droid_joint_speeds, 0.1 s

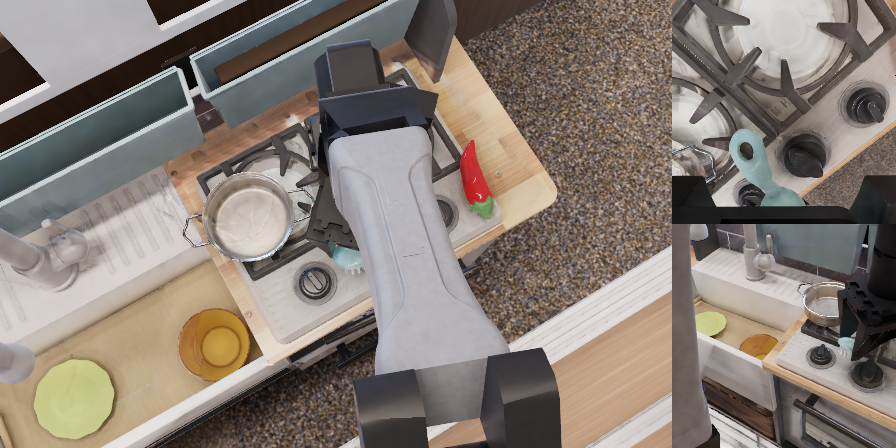R joints -21 102 71 -58 1 24, 265 -84 58, 0 -2 -100, -70 -71 1, 37. Camera 150 -1 767, 21 -12 -97, -50 -87 0

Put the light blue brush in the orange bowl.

[-0.01, -0.01, -0.04, 0.05, 0.00, -0.01, 1.00]
